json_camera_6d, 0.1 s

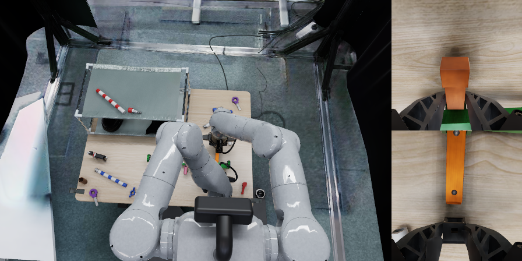R 103 63 1365, -1 39 92, -100 -6 2, 24. L 93 192 1307, 4 -10 99, -100 -8 3, 20. Camera 1304, 0 -38 -92
{"right": {"position": [0.103, 0.063, 1.365], "rotation": [-0.065, 0.920, -0.387, -0.998, -0.064, 0.017], "gripper": 0.024}, "left": {"position": [0.093, 0.192, 1.307], "rotation": [-0.076, 0.992, 0.105, -0.996, -0.079, 0.029], "gripper": 0.020}}

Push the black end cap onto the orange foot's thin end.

{"right": {"position": [0.103, 0.069, 1.361], "rotation": [-0.075, 0.916, -0.394, -0.997, -0.071, 0.024], "gripper": 0.011}, "left": {"position": [0.093, 0.192, 1.307], "rotation": [-0.076, 0.992, 0.105, -0.996, -0.079, 0.029], "gripper": 0.007}}
